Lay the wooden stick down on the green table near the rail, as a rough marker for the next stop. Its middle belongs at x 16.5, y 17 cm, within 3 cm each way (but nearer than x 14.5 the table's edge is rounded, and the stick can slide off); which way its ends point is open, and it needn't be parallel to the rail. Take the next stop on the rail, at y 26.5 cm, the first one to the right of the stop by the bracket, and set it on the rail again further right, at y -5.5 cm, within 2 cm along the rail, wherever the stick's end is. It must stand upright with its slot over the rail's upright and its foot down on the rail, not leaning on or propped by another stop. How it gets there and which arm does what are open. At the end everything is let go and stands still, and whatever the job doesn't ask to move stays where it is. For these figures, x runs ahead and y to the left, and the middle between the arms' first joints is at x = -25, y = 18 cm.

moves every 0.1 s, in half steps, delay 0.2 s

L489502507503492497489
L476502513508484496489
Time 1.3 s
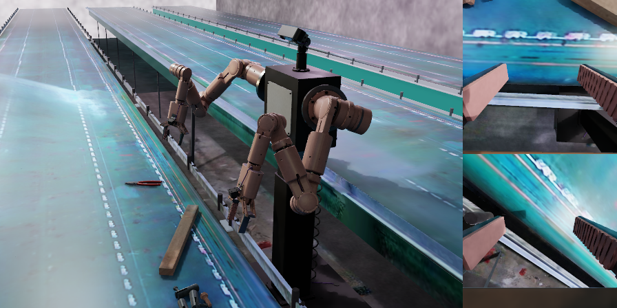C520 R425685785477597491414484549082e458655830 L498681575472595487464502593081e549655571

L454506528514470492492e454476509
L437510539519456488500e437464515
L432510541521454484500
L428510544521452484500
L425510547521450484500
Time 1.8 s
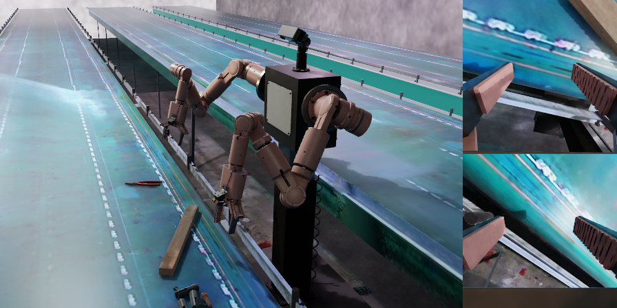C520 R425685785477597491414484549082e458655830 L486685583486599494437496577071e539650576

L428510546523452485500e441450532
L425508547523452485500e445444529
L428510544523450485500
L430506547523452485500
L430504547521456484500
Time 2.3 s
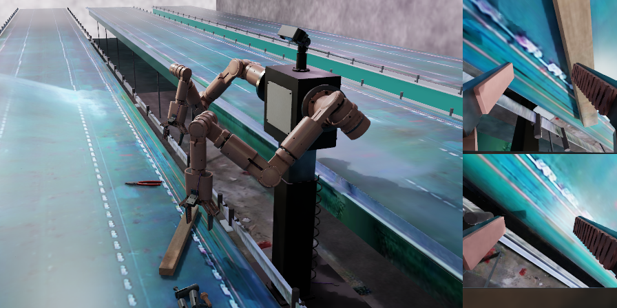C520 R425685785477597491414484549082e458655830 L466690596500599513408495538071e523638586

L447500534514466490500
L467494520508480495500
L484494509505490498500
L493488502
L498494499
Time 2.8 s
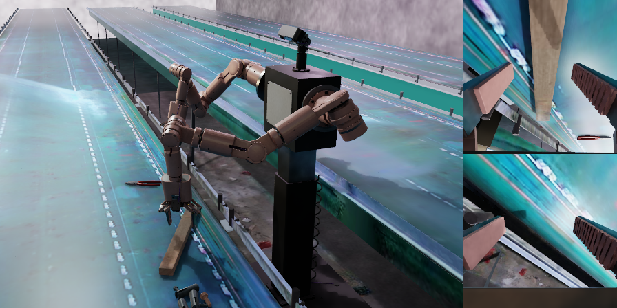C520 R425685785477597491414484549082e458655830 L454692603504597525401501512071e514624592

L497494501
L497494501
L498494499
L498496499
hold
L500506500
L500514500
L502526501
L502534501
L502534501
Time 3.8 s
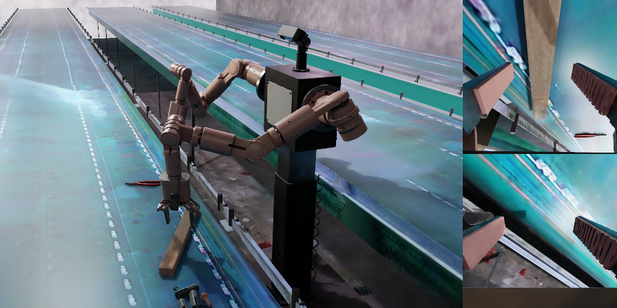C520 R425685785477597491414484549082e458655830 L454694603503597525401500511071e514625592

L500532500
L501526498
L503518499
L500508500500500500460
L500502500500500500460
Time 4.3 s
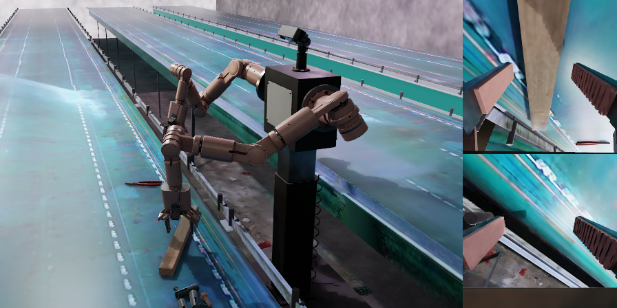C520 R425685785477597491414484549082e458655830 L454701603503597526401500511071e515627592

L500500500500500500460
L500500500500500500460
L500500500500500500460
L500500500500500500460
hold
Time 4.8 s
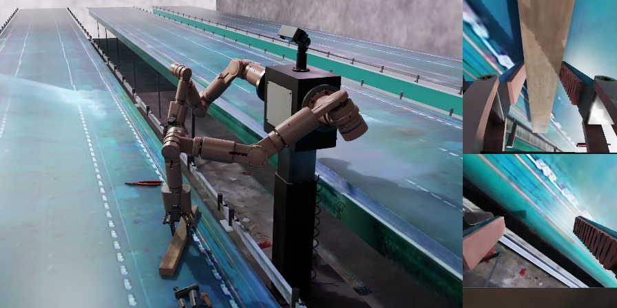C520 R425685785477597491414484549082e458655830 L454702603503597526401500511041e515628592

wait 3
L500488500
L500474500
L499454515
L497438531
L497458565500490500490
L496482597499480502490
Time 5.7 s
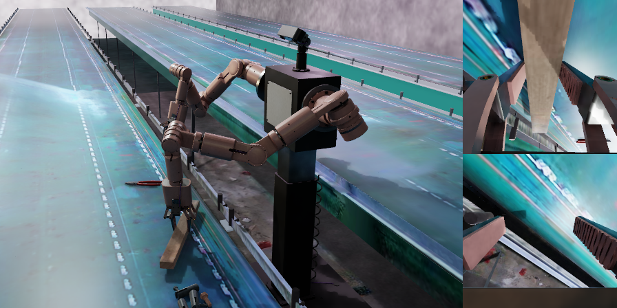C520 R425685785477597491414484549082e458655830 L455694606504597525401501511041e515628595

L498496610501482503490
L500504615502484501490
L500502617500484500490
L500500617501484498490
L500500617501484498490
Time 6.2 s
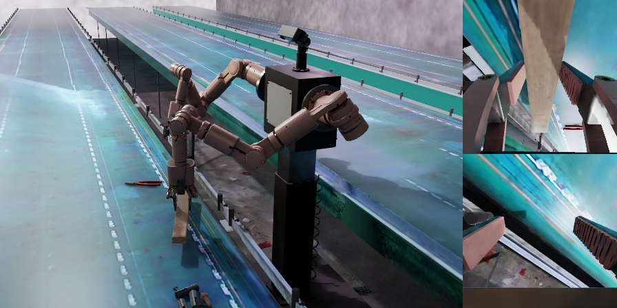C520 R425685785477597491414484549082e458655830 L453691635498597525400500492041e515634610

L500500615500482500490
L500498615502482501490
L500500617502484501490
L500502604500482500490
L502504594500482500490e503486539
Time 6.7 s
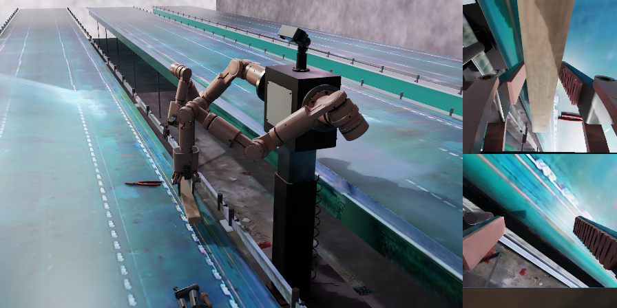C520 R425685785477597491414484549082e458655830 L453691666494597525403501474041e516635628

L502526569500490500490e500496517
L500546540
L501540520
L503534503
L500526500
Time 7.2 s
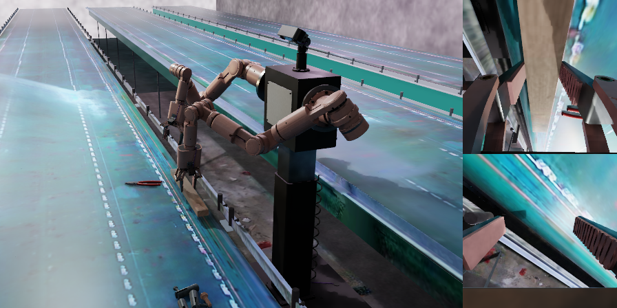C520 R425685785477597491414484549082e458655830 L453698682492597524406501466041e517635636

L502518501
L502508501e496502488
Le494498487
L498500495
hold
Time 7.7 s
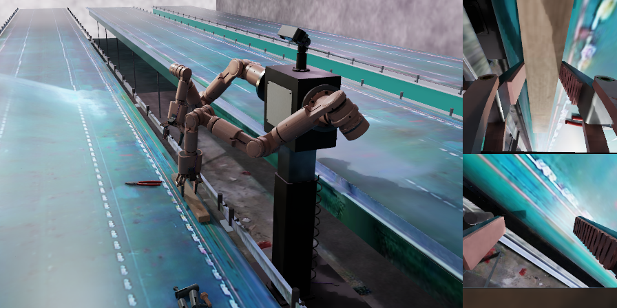C520 R425685785477597491414484549082e458655830 L453702682492597524406501466041e518636635

hold
hold
R507500488498498499468 L500500500500500500524
R514500473498494499468 L500500500500500500524
R527500444496488499477 L500500500500500500521
R539500418492482497495e486488476 L500500500500500500506
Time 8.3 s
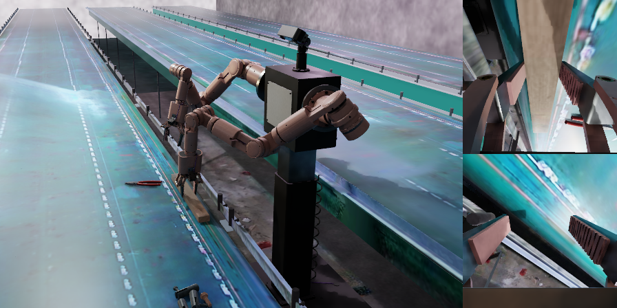C520 R426685782478597489413485547055e457655827 L453702682492597524406501466058e518636635

R547498402491480497500e483484470 L501486498
R551498402492478497500 L501474496
R554498394492476497500 L505450481
R553498391491478497500 L510430467e488490474
R555498392491478497500e497492444 L517444442e494508459
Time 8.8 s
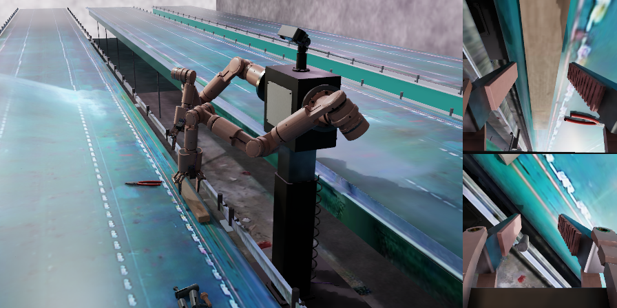C520 R439685757484596479405490530049e456654815 L454696680492597524406501466063e517636632

R556498393491478497500e499490444 L524462413
R553500396492476497500 L528476401
R554498394491476497500 L530488394
R556498395491476497500 L532488390
R556498395491478495500 L532488390e517526455
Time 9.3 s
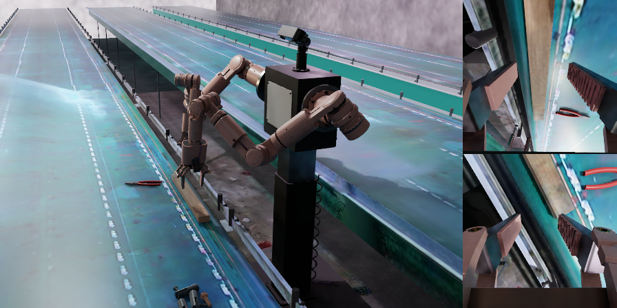C520 R454685727492594468401495510049e458653797 L460685658491597524406500466063e518641620

R556498393491478495500 L532488390e517520455
R556498393491478497500 L530488394
R556498395492478497500 L528490400
R556498395492478497500 L526490407
R555496397491478497500 L517492436
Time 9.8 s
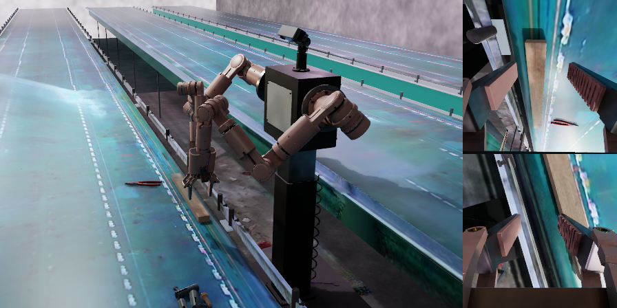C520 R468685698503591460401499489049e464652780 L469681628491597524406500466063e521646606

R555498397491478497500 L509496463
R552498404492478497500 L506498483e505498468
R548498411492480497500 L501500496e504496472
R534498438495488496500
R520498463497492497500
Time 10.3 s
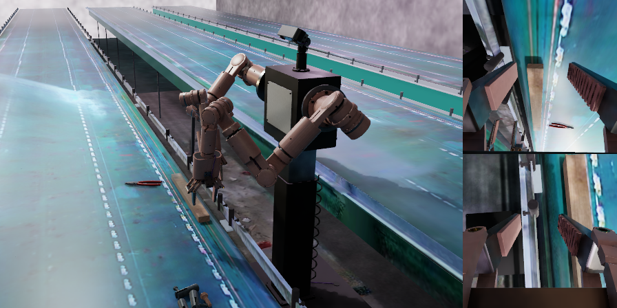C520 R482685670515588454405500469049e471647766 L472680618492597524406500466063e523646598

R511498483
hold
hold
hold
hold
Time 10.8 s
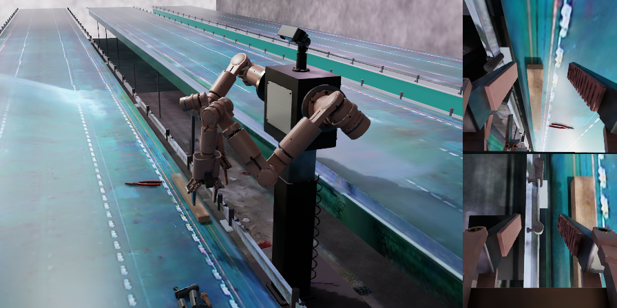C520 R485685666517587454406500466049e474645762 L472680618492597524406500466063e524646597

R502510501
R502522501
R504538500502502501500
R504546500
R504544501
R501542503
R502534501
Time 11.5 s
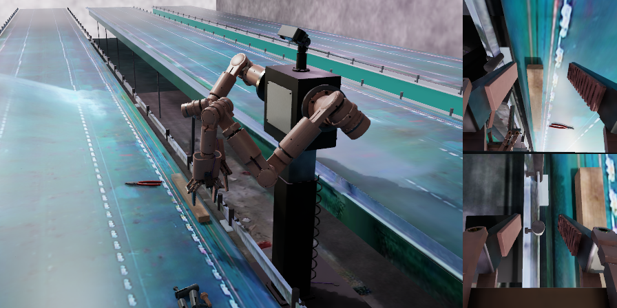C520 R485693665517587453406500466049e476648763 L472680618492597524406500466063e524646597

R502526501
R501512503500500500460
R499504502500500500460
R500502500500500500462
R500500500500500500481
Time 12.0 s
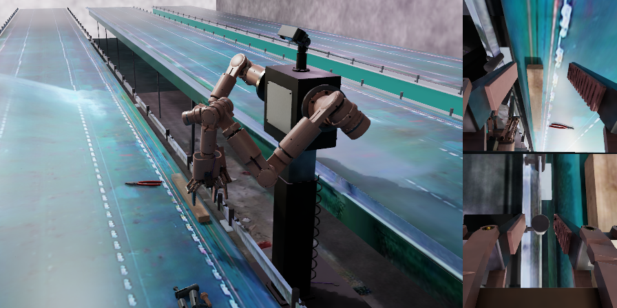C520 R486699665517587453406500466019e477650765 L472680618492597524406500466063e524646597

R500500500500500500481
R500502500500500500481
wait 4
R500494500
R500488500
R500484500
R500482500
R497486509
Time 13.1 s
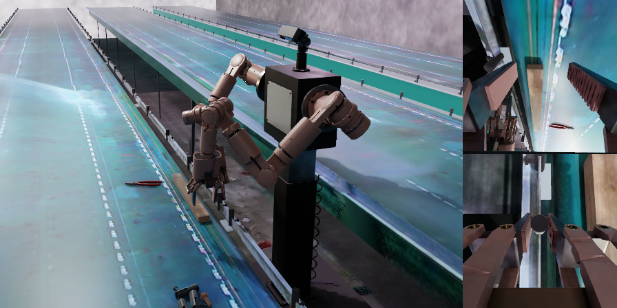C520 R485698666516587454406499465020e477650765 L472680618492597524406500466063e524646597

R493492519
R482496542
R474500565
R467504584
R463504595
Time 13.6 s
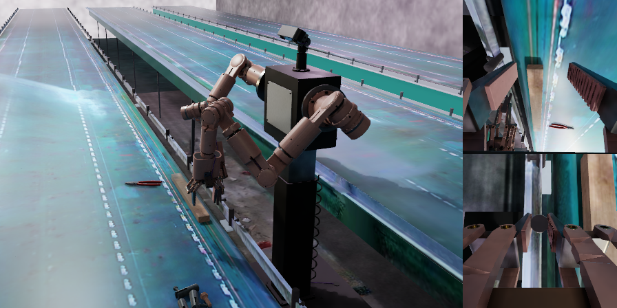C520 R483695675517587454406500465019e473653772 L472680618492597524406500466063e524646597

R459504600
R456508601
R458508602
R458506602
R458506602
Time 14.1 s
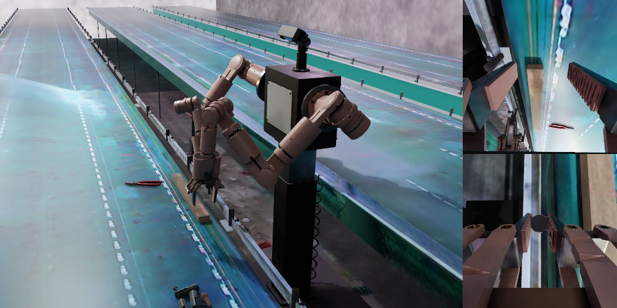C520 R473696701517587454406500466019e466659794 L472680618492597524406500466063e524646597

R458506602
R458506602
R458506602e500500592
R464508591e506498581
R470506576
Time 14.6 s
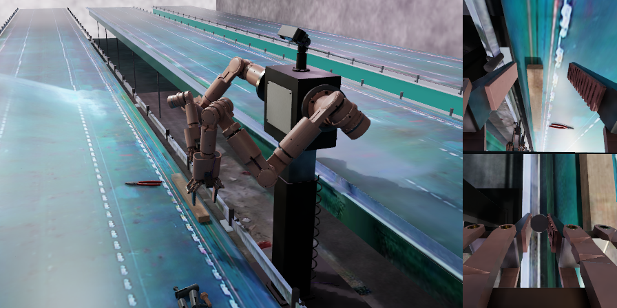C520 R462696728517587453406500466019e462660817 L472680618492597524406500466063e524646597

R478504554
R488502534
R494500515
R497502503
hold
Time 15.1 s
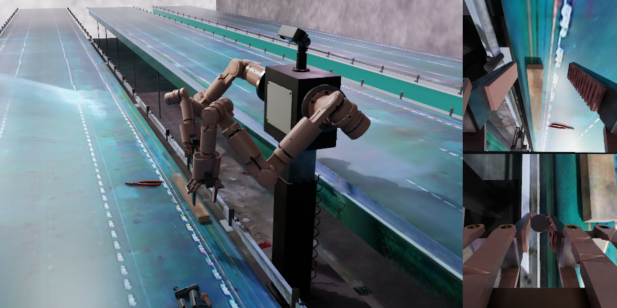C520 R458697741517587454406500466019e463659830 L472680618492597524406500466063e524646597

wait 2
R500502500
R498504499
R496504499
R496504499
R498504499
hold
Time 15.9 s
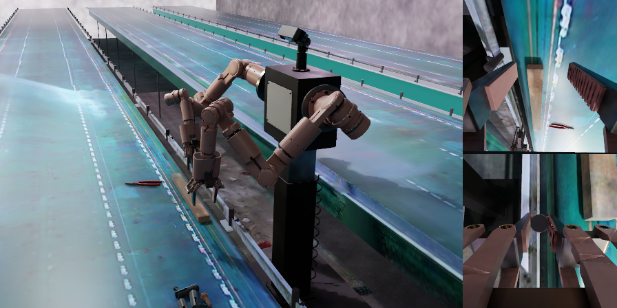C520 R458698741517587454406501466019e463659831 L472680618492597524406500466063e524646597

R500504500
R500504500
R498504499
R500500500
R500500500
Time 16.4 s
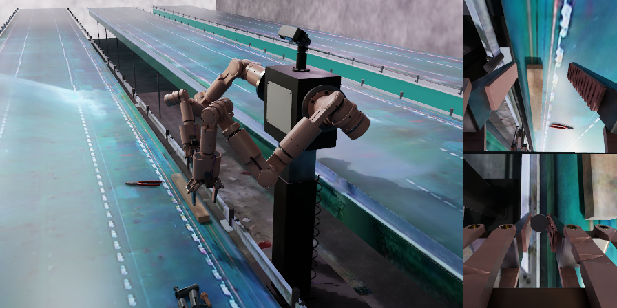C520 R458699741517587454406500466019e464659831 L472680618492597524406500466063e524646597

hold
hold
R498500499500500500527
R498500499500500500527
R500500500500500500523
R500500500500500500506
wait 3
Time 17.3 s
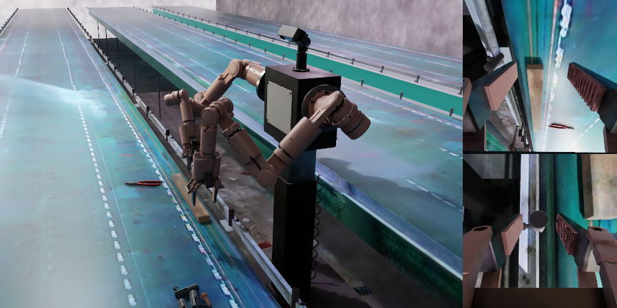C520 R457699741517587454406500466044e463658830 L472680618492597524406500466063e524646597

R500488500
R500474500
R498450499
R498430499
R496442499
R497462497
R500482500
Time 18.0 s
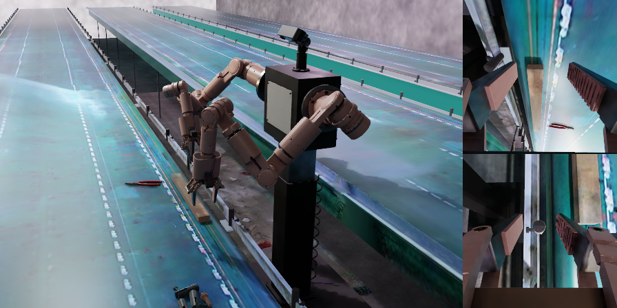C520 R457686740517587453406500466044e458655828 L472680618492597524406500466063e524646597

R500496500
hold
hold
hold
hold
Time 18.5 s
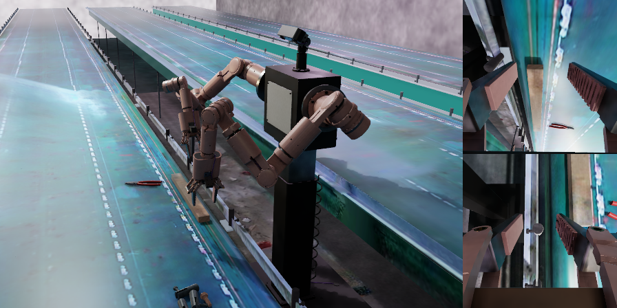C520 R457684740517587453406500466044e456653826 L472680618492597524406500466063e524646597

hold
hold
hold
hold
hold
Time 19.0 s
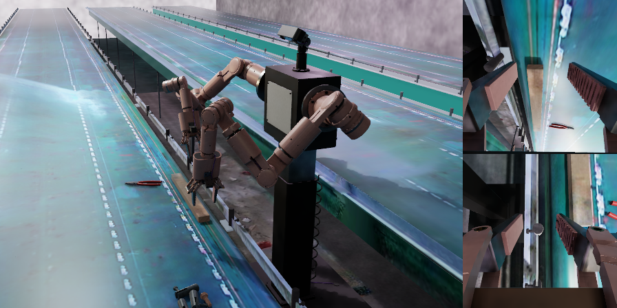C520 R457684740517587453406500466044e456653826 L472680618492597524406500466063e524646597

hold
hold
hold
hold
hold
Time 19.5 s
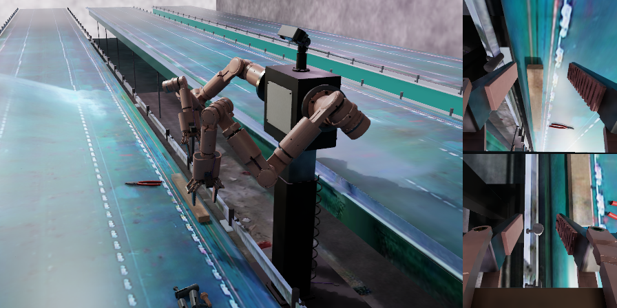C520 R457684740517587453406500466044e456653826 L472680618492597524406500466063e524646597

done
